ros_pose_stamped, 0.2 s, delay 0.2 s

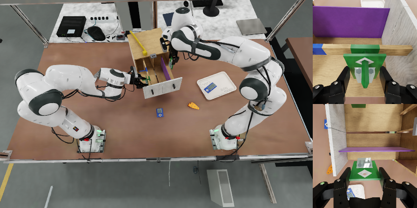R 430 -107 372, -2 7 -100, 96 27 0, 57. L 352 87 222, 20 -76 -62, -96 -27 3, 55. Camera -274 -8 1192, 41 1 -91, -1 -100 -2
right_pose: {position: {x: 0.4302, y: -0.1072, z: 0.3719}, orientation: {x: -0.605, y: -0.795, z: -0.021, w: 0.030}}
right_gripper: {position: 0.0566}
left_pose: {position: {x: 0.3517, y: 0.0865, z: 0.2224}, orientation: {x: 0.721, y: -0.537, z: 0.342, w: 0.273}}
left_gripper: {position: 0.0553}

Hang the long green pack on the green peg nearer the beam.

right_pose: {position: {x: 0.4302, y: -0.1071, z: 0.3718}, orientation: {x: -0.605, y: -0.795, z: -0.021, w: 0.031}}
right_gripper: {position: 0.0167}
left_pose: {position: {x: 0.3530, y: 0.0839, z: 0.2215}, orientation: {x: 0.716, y: -0.542, z: 0.345, w: 0.273}}
left_gripper: {position: 0.0431}
